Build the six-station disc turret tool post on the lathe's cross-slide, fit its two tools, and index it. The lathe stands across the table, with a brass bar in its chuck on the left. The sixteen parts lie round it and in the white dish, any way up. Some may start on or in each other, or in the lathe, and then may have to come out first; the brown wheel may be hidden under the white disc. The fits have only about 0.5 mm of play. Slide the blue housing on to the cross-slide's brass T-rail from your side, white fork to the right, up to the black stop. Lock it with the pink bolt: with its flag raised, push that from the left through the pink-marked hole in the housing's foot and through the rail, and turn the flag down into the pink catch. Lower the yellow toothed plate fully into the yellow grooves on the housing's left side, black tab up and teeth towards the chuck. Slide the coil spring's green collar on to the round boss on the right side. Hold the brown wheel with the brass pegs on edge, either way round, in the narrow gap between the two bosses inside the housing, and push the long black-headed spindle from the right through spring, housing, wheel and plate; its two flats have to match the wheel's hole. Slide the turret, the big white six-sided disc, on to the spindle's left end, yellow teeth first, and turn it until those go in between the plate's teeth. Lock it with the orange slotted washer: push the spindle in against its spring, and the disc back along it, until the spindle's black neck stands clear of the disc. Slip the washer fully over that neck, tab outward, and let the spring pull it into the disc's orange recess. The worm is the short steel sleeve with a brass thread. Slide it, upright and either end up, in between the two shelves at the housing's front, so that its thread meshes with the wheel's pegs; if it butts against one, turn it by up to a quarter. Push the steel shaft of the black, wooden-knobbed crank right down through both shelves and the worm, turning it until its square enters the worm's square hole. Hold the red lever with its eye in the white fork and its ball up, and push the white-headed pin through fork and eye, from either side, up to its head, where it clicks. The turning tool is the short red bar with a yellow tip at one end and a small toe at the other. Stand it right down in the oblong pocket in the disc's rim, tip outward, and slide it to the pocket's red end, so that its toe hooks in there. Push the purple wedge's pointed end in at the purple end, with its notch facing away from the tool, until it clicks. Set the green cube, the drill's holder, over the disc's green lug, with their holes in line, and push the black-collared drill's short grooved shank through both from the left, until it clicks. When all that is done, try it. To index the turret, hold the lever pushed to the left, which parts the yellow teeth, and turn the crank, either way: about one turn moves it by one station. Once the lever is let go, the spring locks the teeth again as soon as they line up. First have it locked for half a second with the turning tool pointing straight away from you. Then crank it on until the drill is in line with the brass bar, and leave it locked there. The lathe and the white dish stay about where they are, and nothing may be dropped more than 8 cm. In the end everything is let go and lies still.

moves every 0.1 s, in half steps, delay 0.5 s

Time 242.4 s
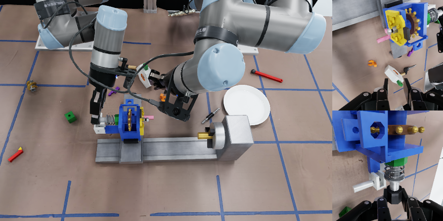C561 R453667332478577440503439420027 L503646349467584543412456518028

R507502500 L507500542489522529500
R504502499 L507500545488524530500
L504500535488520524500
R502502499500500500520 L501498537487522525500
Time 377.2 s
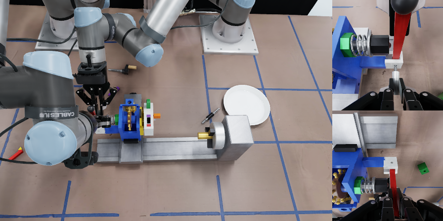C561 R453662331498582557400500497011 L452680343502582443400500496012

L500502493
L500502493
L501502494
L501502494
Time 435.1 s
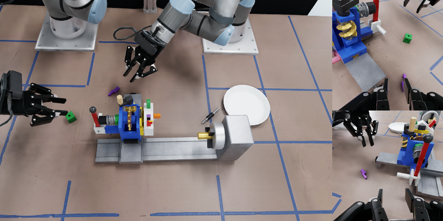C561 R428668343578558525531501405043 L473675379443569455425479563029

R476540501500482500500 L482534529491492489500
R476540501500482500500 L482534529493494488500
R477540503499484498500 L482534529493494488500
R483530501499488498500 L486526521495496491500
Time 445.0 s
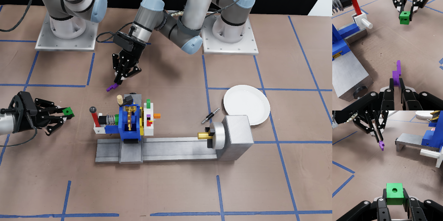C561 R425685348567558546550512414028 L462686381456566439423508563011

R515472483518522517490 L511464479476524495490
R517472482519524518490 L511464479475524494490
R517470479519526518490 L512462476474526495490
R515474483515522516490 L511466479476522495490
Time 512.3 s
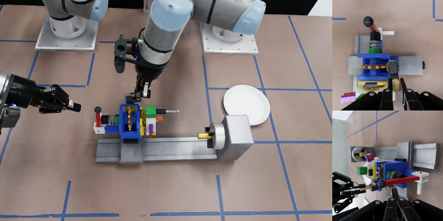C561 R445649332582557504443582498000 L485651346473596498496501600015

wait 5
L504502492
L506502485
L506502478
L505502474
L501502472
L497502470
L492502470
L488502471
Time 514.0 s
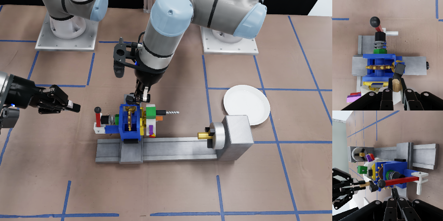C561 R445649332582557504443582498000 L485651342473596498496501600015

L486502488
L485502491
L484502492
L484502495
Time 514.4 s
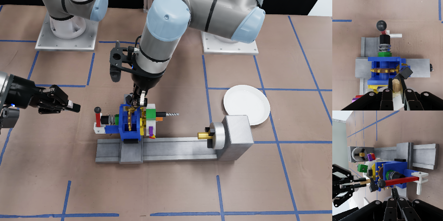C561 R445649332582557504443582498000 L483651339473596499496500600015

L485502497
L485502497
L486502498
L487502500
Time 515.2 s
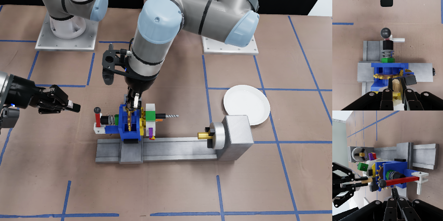C561 R445649332582557504443582498000 L479651337474596498496501600015

L490502503
L491502505
L491502505
L491502505
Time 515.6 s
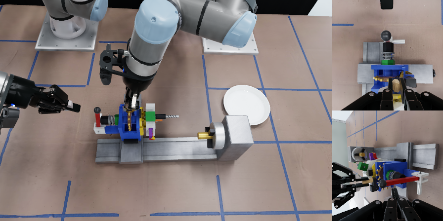C561 R445649332582557504443582498000 L478651337474596498496501600015

L492502506
L492502506
L490502507
L490502507
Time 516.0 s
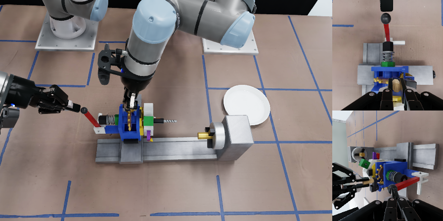C561 R445649332582557504443582498000 L477651337474596498496501600015

L492502506
L494502505
L495502504
L495502504
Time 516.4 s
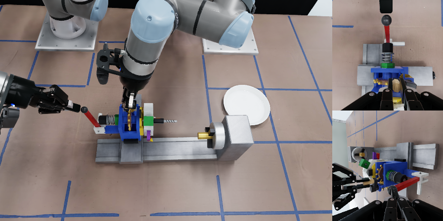C561 R445649332582557504443582498000 L476651337474596498496501600015

L498502504
L498502504
L498502504
L498502504
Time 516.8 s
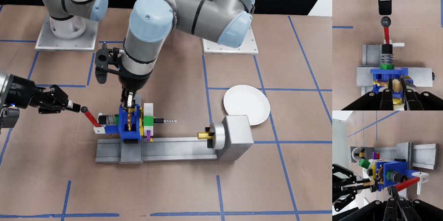C561 R445649332582557504443582498000 L475651338474596498496501600015

L498502504
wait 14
R511500501
R521502501
R530502502
R535502503
R537502502
R540500502
R541500501
R541500501
R541500501
R542502503
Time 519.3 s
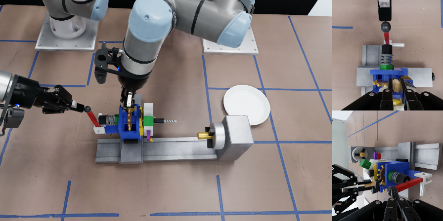C561 R449649332582557504443582498000 L475651338474596498496501600015

R532502503
R522502503
R514502502 L493502508
R508502501 L489502511
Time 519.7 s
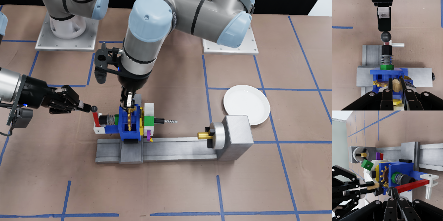C561 R454649332582557503443582498000 L475651338474596498496501600015

R507502502 L483502518
R505502504 L480502523
R505502504 L481502527
R505502504 L483502531
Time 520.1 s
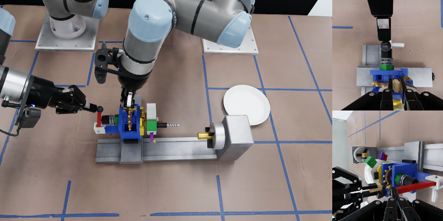C561 R457649332582558503443582497000 L475651338474596498496501600015

R505502504 L487502533
R505502504 L491502535
R505502504 L497502535
R505502504 L500502536
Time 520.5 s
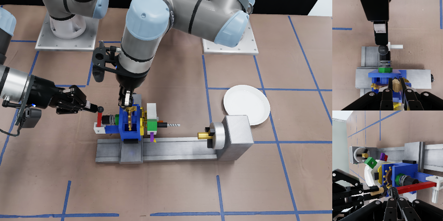C561 R457649332582558503442582497000 L473651339473596498496501600015

R505502504 L507504535
R505502504 L508504534
R504502505 L514504532
R504502505 L519502531
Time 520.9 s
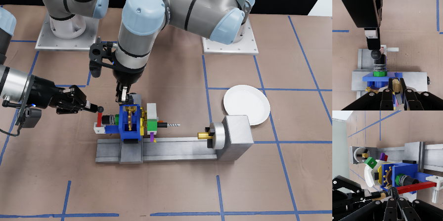C561 R457649332582558503442582497000 L471651343473596498496501600015

R504502505 L522502529
R505502504 L525502526
R505502504 L527502522
R504502502 L530502520
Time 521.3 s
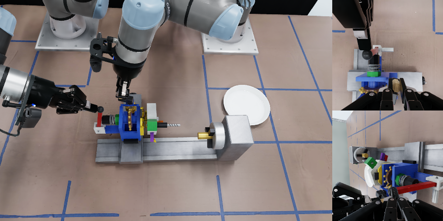C561 R457649332582558503442582497000 L472651347473596498496501600015

R504502502 L532502516
R505502504 L534502512
R505502504 L533502507
R505502504 L535502503
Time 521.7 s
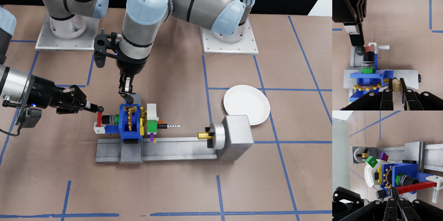C561 R457649332582558503442582497000 L474651350473596498496501600015

R494502502 L532502498
R484502502 L532502496
R474502502 L530502492
R466502501 L529502488
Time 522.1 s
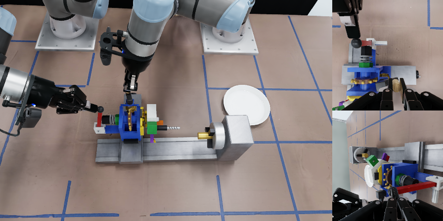C561 R457649332582558503442582497000 L477651351474596498496501600015

R462500499 L526502485
R459500499 L524502482
R458500497 L521502479
R458500497 L520502477
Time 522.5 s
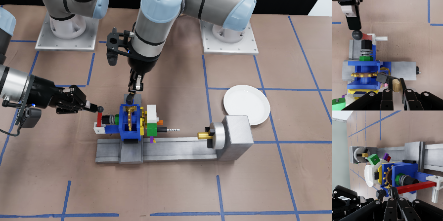C561 R457649332582557503443582497000 L481651351474596498496501600015

R458500497 L516502472
R458500497 L514502472
R469500499 L510502470
R477502500 L506502468
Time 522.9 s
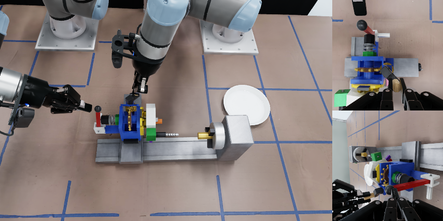C561 R452649332582557504443582498000 L484651349473596498496501600015

R487502500 L501502469
R492502499 L498502468
R494502499 L494502469
R497502500 L490502470
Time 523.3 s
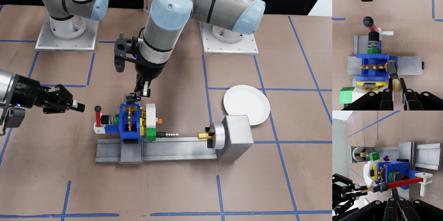C561 R447649332582557503443582497000 L485651346473596498496501600015

L486502473
L483502475
L485502481
L483502485
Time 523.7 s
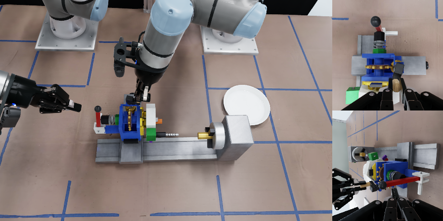C561 R446649332582557503443582497000 L485651342473596498496501600015

L483502488
L484502489
L484502492
L484502495
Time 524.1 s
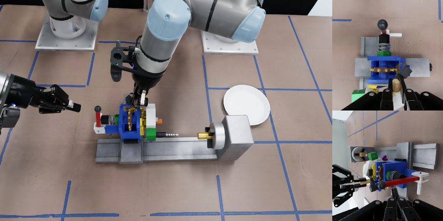C561 R445649332582557504443582498000 L483651339473596499496500600015

L484502495
L485502497
L486502498
L487502500
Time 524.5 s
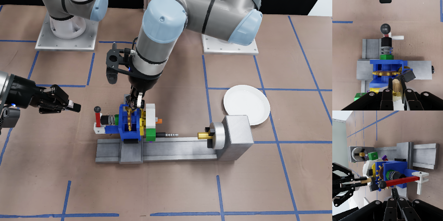C561 R445649332582557504443582498000 L481651338473596498496501600015

L488500501
L488500501
L488500501
L490500503
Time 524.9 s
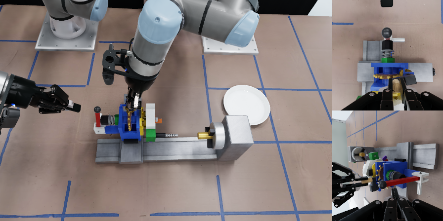C561 R445649332582557503443582498000 L479651337474596498496501600015

L490500503
L491502505
L491502505
L491502505
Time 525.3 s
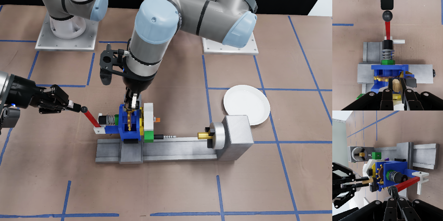C561 R446649332582557504443582497000 L478651337474596498496501600015

L491502505
L489502506
L490502507
L490502507
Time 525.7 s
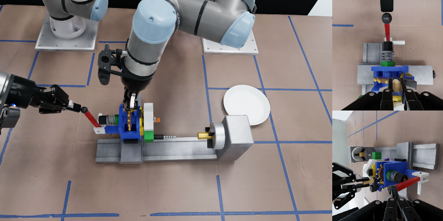C561 R446649332582557504443582497000 L477651337474596498496501600015

L492502506
L494502505
L495502504
L495502504
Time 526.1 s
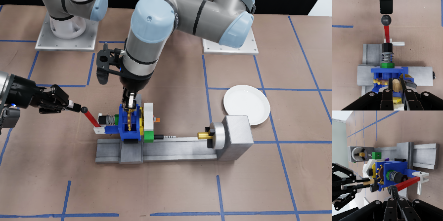C561 R446649332582557504443582498000 L476651337474596498496501600015

L498502504
L498502504
L498502504
L498502504
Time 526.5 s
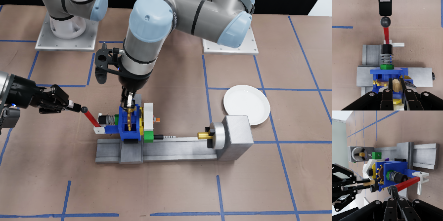C561 R446649332582557504443582498000 L475651338474596498496501600015

L498502504
L498502504
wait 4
R489494499 L498502504502502499520
R479486499 L498502504502502499520
R470480498 L500502503502502499520
R463474498500502500540 L500502503502500499520
R460472498500502500540 L498498501500500500513
R460472498500502500540
R465476497500500500540 L497496500
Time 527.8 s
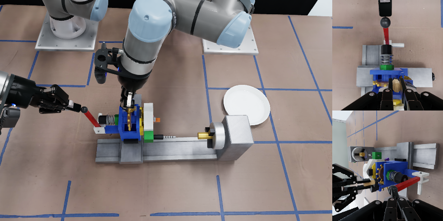C561 R445649332582557504443582498000 L475651338474596498496501600015

R466476498500500500533 L497484500
R466476498500500500517 L500474500
R463474498 L500462500
R463474498 L500458500
